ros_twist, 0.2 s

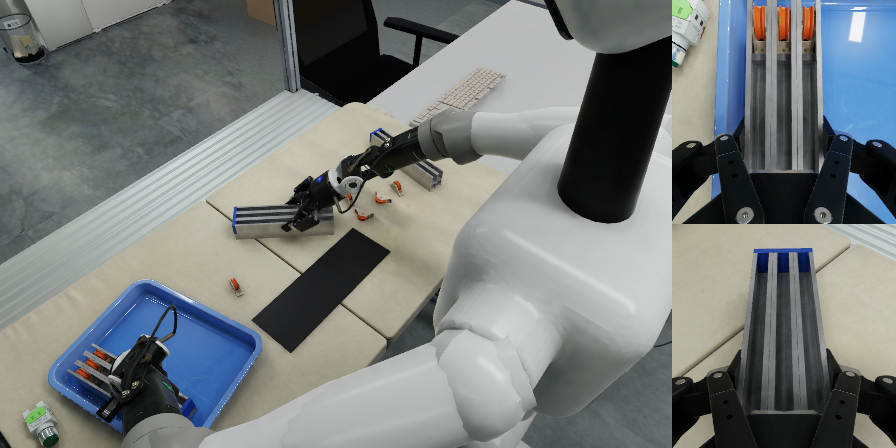R 572 -78 36, 55 52 -65, 69 -73 0, 64. L 491 410 40, 44 10 -89, 22 -97 0, 64. Camera -22 428 881, 43 -50 -75, -76 -65 0

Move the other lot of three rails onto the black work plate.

right_twist: {linear: {x: -0.074, y: 0.044, z: 0.089}, angular: {x: 0.03, y: 0.02, z: 0.30}}
right_gripper: {position: 0.023}
left_twist: {linear: {x: 0.002, y: 0.000, z: 0.002}, angular: {x: 0.00, y: 0.00, z: 0.00}}
left_gripper: {position: 0.023}
